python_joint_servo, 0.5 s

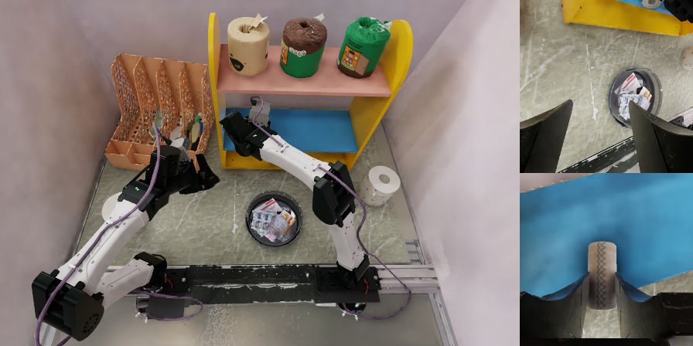R joints 45 123 111 -41 50 45, 445 -16 173, 82 -27 -50, -31 -95 0, 29. L joints -24 56 48 -28 9 -34, 257 145 195, 67 -45 -59, -11 -85 51, 69. Camera -175 24 944, 52 -5 -85, -2 -100 4
right.servo_j([0.793, 2.155, 1.934, -0.710, 0.880, 0.790])
right.gripper.move(0.029)
left.servo_j([-0.420, 0.981, 0.834, -0.494, 0.149, -0.585])
left.gripper.move(0.069)

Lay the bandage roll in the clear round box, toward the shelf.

right.servo_j([0.854, 1.868, 1.533, -0.489, 0.777, 0.622])
right.gripper.move(0.026)
left.gripper.move(0.067)
